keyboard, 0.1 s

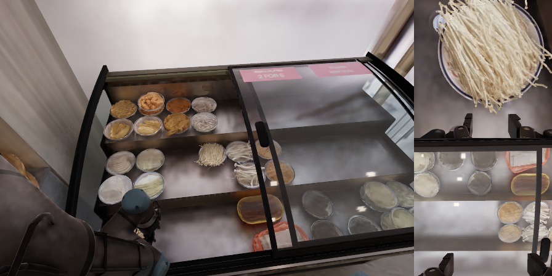R 492 307 298, -4 88 47, -99 1 -10, 87. L -213 868 264, 0 100 0, 18 0 98, 46. Camera 923, 0 74 68, 100 0 0

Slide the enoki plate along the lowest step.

L> a8 f1 w1
